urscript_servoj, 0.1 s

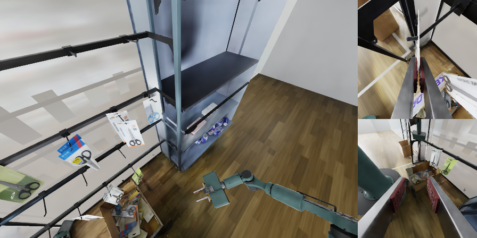R joints 146 -73 12 47 -50 55 -120, 444 -98 621, -23 85 -48, 96 26 0, 30. L joints -85 -63 123 -70 18 61 -143, 255 667 427, -11 55 -83, 99 3 -11, 2. Base. Camera 303 0 1383, 68 0 -73, 0 -100 0
servoj([2.5470, -1.2783, 0.2085, 0.8199, -0.8812, 0.9525, -2.0988]) # right
rq_move(165) # right
servoj([-1.4851, -1.0922, 2.1486, -1.2271, 0.3064, 1.0705, -2.4939]) # left
rq_move(250) # left
set_base([0.000, 0.000, 0.0000])

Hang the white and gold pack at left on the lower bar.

rq_move(166) # right
servoj([-1.4907, -1.0942, 2.1489, -1.2129, 0.3065, 1.0610, -2.4938]) # left
rq_move(255) # left
set_base([0.000, 0.000, -0.0004])
